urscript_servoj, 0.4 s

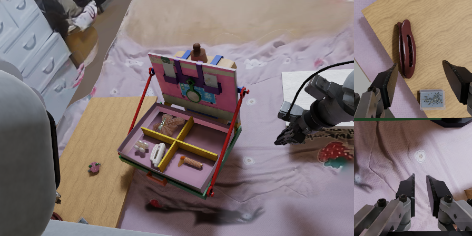R joints -108 -37 45 95 74 -6 -41, 480 -249 186, 17 48 -86, 94 -35 0, 17. L joints 98 67 -2 -140 153 -24 3, 229 428 129, 16 29 -94, 88 -47 1, 54. Camera 1 -193 860, 61 29 -74, 19 -96 -22
servoj([-1.8823, -0.6383, 0.7886, 1.6617, 1.2951, -0.0973, -0.7131]) # right
rq_move(211) # right
servoj([1.7183, 1.1690, -0.0422, -2.4469, 2.6668, -0.4178, 0.0569]) # left
rq_move(118) # left

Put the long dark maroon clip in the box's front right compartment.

rq_move(210) # right
servoj([1.8083, 1.1996, -0.0073, -2.4265, 2.6430, -0.4168, 0.1571]) # left
rq_move(117) # left
